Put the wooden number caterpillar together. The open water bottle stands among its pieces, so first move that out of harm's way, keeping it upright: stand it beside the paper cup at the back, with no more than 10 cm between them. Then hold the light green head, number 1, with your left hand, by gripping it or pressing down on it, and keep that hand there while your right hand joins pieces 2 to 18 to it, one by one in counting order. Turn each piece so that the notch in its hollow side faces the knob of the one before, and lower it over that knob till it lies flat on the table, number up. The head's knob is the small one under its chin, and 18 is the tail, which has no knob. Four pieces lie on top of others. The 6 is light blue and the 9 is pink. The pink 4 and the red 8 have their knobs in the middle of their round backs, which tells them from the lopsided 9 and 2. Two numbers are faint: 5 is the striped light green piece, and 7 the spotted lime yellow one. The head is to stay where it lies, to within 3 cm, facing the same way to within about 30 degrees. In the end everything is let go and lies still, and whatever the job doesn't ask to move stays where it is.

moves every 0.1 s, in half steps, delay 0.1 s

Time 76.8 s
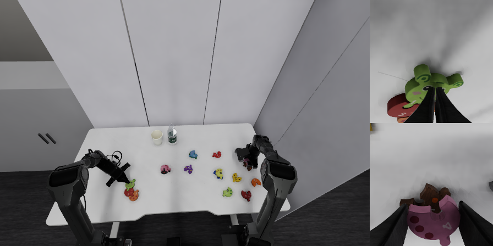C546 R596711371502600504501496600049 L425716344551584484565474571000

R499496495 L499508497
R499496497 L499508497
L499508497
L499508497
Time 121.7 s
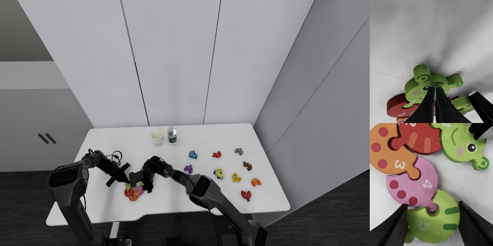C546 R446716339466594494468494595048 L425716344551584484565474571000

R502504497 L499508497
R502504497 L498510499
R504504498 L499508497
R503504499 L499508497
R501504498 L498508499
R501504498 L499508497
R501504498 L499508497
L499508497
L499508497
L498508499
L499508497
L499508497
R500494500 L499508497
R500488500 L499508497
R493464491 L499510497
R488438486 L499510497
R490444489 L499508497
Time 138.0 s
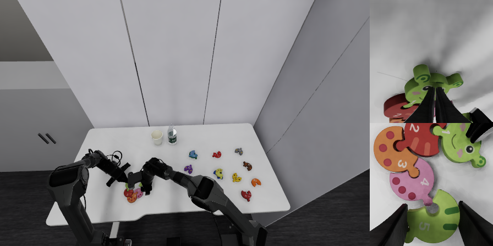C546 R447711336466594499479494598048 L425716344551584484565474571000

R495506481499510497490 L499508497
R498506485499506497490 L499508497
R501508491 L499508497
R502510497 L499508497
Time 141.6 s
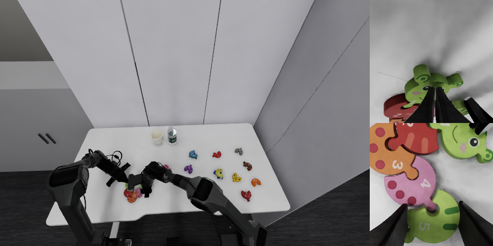C546 R447716336467594501485493599048 L426716344551584484565474571000

R501506498 L499508497
R501506498 L499508497
R501506498 L499508497
R501506498 L499508497
R501506498 L499508497
R501504498 L499508497
R501504498 L499508497
R501504498 L499508497
R501504498 L499508497
R501504498 L499508497
R500500500 L499508497
L499508497
L499508497
L499508497
R499500497 L499508497
R499500495 L499508497
R498502492 L499508497
R497502489 L499508497
R496504491 L499508497
R498504492 L499508497
R500506493 L499508497
R498506492 L499508497
R499506495 L499508497
R500506496 L499508497
R500506496 L499508497
R499506495 L499508497
R499506495 L499508497
R499506495 L499508497
R499506495 L499508497
R500506496 L499508497
R500506496 L499508497
R500506496 L499508497
R500506493 L499508497
R497506489 L499508497
R497506489 L499508497
R497506486 L499508497
R499506486 L499508497
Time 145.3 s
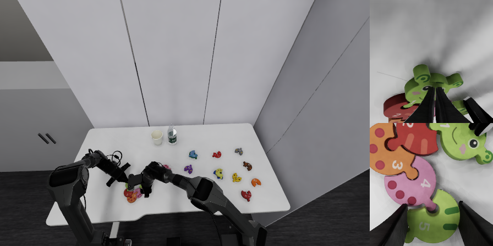C546 R446716336466594502485493599048 L426716344551584484565474571000

R499506486 L499508497
R499506486 L499508497
R499508486 L499508497
R498508487 L499508497
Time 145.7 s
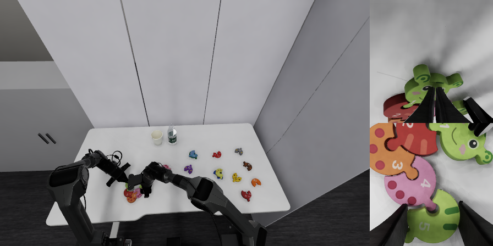C546 R446716336466594502486493599048 L426716344551584484565474571000

R500508488 L499508497
R500508488 L499508497
R500508488 L499508497
R500508488 L499508497
R500508488 L499508497
R500508488 L499508497
R500508488 L499508497
R500508488 L499508497
R500508488 L499508497
R500500488 L499508497
R500494488 L499508497
R498468487 L499508497
R497442486 L499508497
R496448488 L499508497
R494456494 L499508497
R493466503503498507490 L499508497
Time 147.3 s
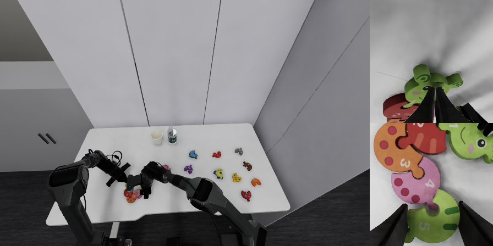C546 R447715333469595499485496599048 L426716344551584484565474571000

R494470510503500507490 L499508497
R495472513503500507490 L499508497
R496474511503500507490 L499508497
R495474513503500507490 L499508497
R496476514503500507490 L499508497
R496474514503500507490 L499508497
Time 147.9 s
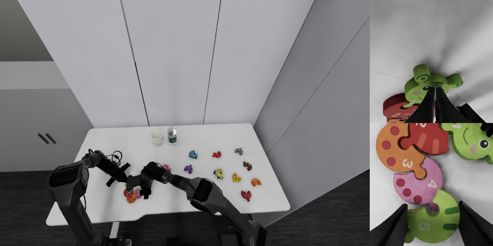C546 R447715333469595499484496599048 L426716344551584484565474571000

R496472514503500507490 L499508497
R497474512503500507490 L499508497
R496472511503500507490 L499508497
R496472511503500507490 L499508497
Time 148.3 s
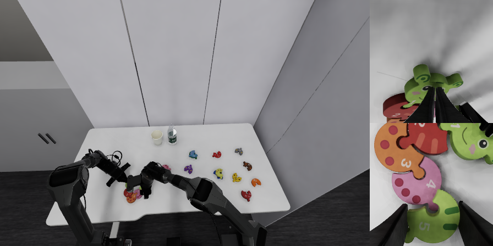C546 R447715333469595499484496599048 L426716344551584484565474571000

R497474510 L499508497
R496476507 L499508497
R495480504 L499508497
R497488501 L499508497
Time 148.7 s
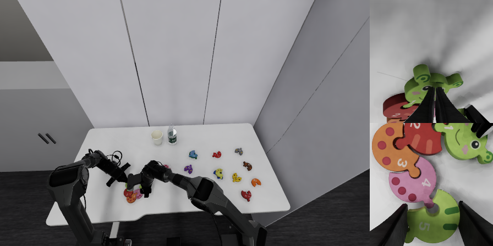C546 R447713334467594500484495599048 L426716344551584484565474571000

R497494501 L499508497
L499508497
L499508497
L499508497
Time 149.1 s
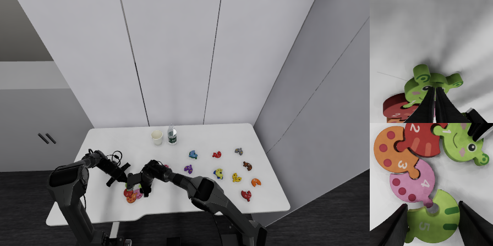C546 R446712335466594500484494599048 L426716344551584484565474571000

R497500493500506500490 L499508497
R497500486500512500490 L499508497
R497502482500516500490 L499508497
R496502479501516498490 L499508497
R497504482502508497490 L499508497
R500504488 L499508497
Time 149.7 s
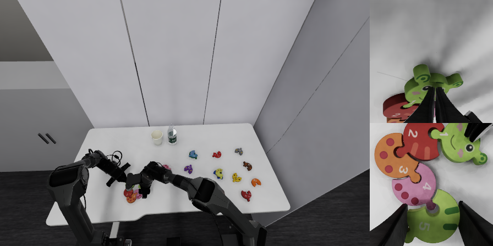C546 R446711333466594503492494600048 L426716344551584484565474571000

R505506496 L499508497
R504508500 L499508497
R505512503 L499508497
R507514504 L499508497
R508514507 L499508497
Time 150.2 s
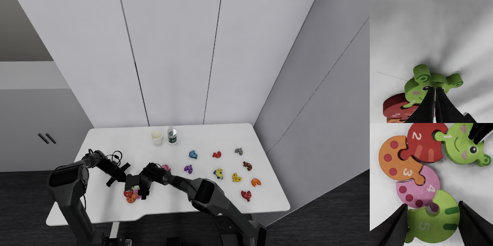C546 R445711332466594503492494600048 L426716344551584484565474571000

R509516508 L499508497
R509514505 L499508497
R508514502 L499508497
R508514502 L499508497
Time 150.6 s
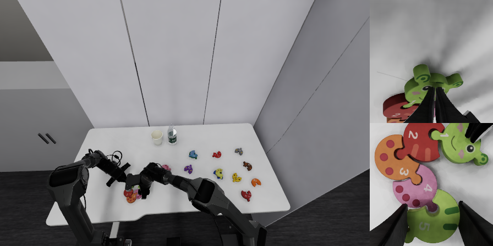C546 R445712333465594504493494600048 L426716344551584484565474571000

R506514501 L499508497
R506514501 L499508497
R506512501 L499508497
R506510501 L499508497
R503508502 L499508497
R502506501 L499508497
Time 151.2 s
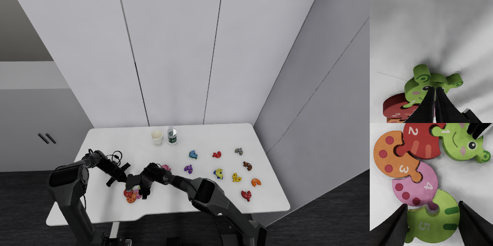C546 R446713333466594504493494600048 L426716344551584484565474571000

L499508497
L499508497
L499508497
L499508497
L499508497
R501500503 L499508497
R501502503 L499508497
R502504501 L499508497
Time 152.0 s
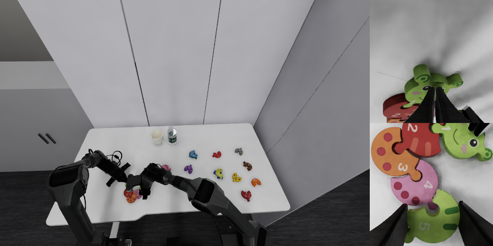C546 R446713333467594504493494600048 L426716344551584484565474571000

R502506501 L499508497
R501508498 L499508497
R501510498 L499508497
R501510498 L499508497
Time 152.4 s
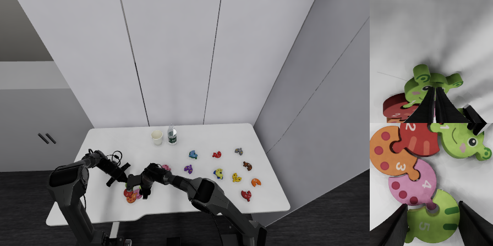C546 R447714334467594504493493600048 L426716344551584484565474571000

R501510498 L499508497
R501508498 L499508497
R501508498 L499508497
R501508498 L499508497
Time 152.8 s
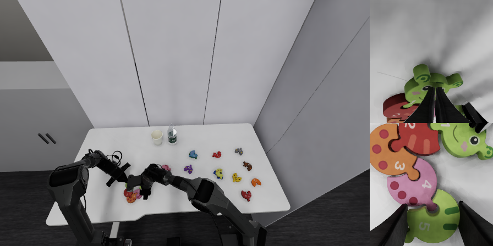C546 R447715334467594504493493599048 L426716344551584484565474571000

R501508498 L499508497
R501508498 L499508497
R501508498 L499508497
R499508497 L499508497
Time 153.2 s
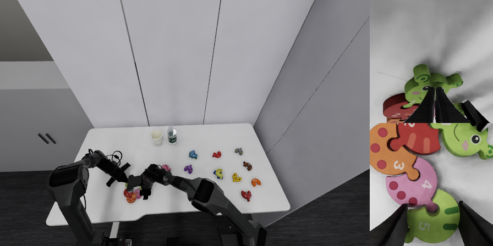C546 R447716334467594504492493599048 L426716344551584484565474571000

R499508497 L499508497
R501508498 L499508497
R502506497 L499508497
R502506497 L499508497
R502508497 L499508497
R502506497 L499508497
R500500500 L499508497
L499508497
L499508497
L499508497
R501500498 L499508497
L499508497
R502502497 L499508497
R504502498 L499508497
R504504498 L499508497
R504504498 L499508497
R504506498 L499508497
R504508498 L499508497
R502508497 L499508497
R502508497 L499508497
R502508497 L499508497
R502508497 L499508497
R502508497 L499508497
R502506497 L499508497
R501506498 L499508497
R501506498 L499508497
R501506498 L499508497
R503506499 L499508497
R504506498 L499508497
R504506498 L499508497
R505506496 L499508497
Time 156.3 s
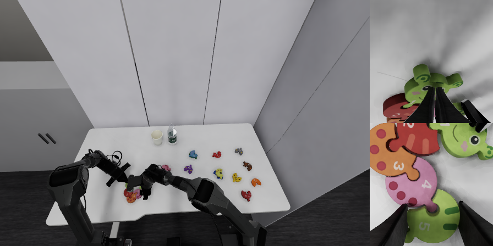C546 R446716334466594504493493599048 L426716344551584484565474571000

R505504496 L499508497
R505506496 L499508497
R505506496 L499508497
R505506496 L499508497
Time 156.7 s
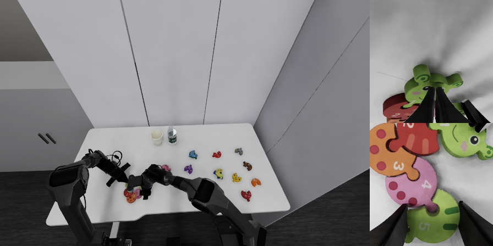C546 R447716334466594505493493599048 L426716344551584484565474571000

R505508496 L499508497
R505508496 L499508497
R505508496 L499508497
R505508496 L499508497
R505508496 L499508497
R505508496 L499508497
R505508496 L499508497
R505508496 L499508497
R505508496 L499508497
R505508496 L499508497
R505508496 L499508497
R505500496 L499508497
R505494496 L499508497
R498468487 L499508497
R493444480 L499508497
R492448481 L499508497
R489458491 L499508497
R488468500503500507490 L499508497
R490470506503500507490 L499508497
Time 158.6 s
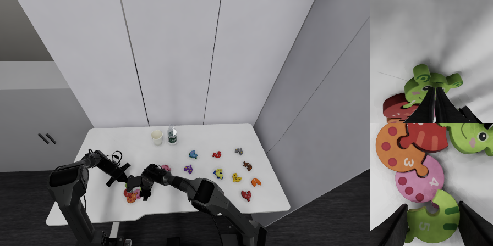C546 R448714332469595502493496600048 L426716344551584484565474571000

R490474506503500507490 L499508497
R490474506506498506490 L499508497
R490476508504500505490 L499508497
R492478509504500505490 L499508497
R492478509504500505490 L499508497
R490476508504500505490 L499508497
R490476508504500505490 L499508497
R492476509503500507490 L499508497
R491476507503500507490 L499508497
R494480506504500505490 L499508497
R493480503 L499508497
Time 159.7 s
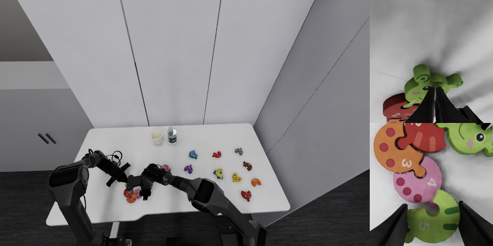C546 R447714332469595502493495600048 L426716344551584484565474571000

R493484503 L499508497
R496490500 L499508497
L499508497
L499508497
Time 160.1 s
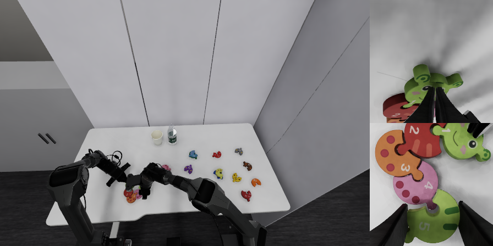C546 R446712333467594504493494600048 L426716344551584484565474571000

L499508497
L499508497
L499508497
L499508497
L499508497
L499508497
R502504513497502501490 L499508497
R501504526497504501490 L499508497
R499506553495510504490 L499508497
R500510577492514505490 L499508497
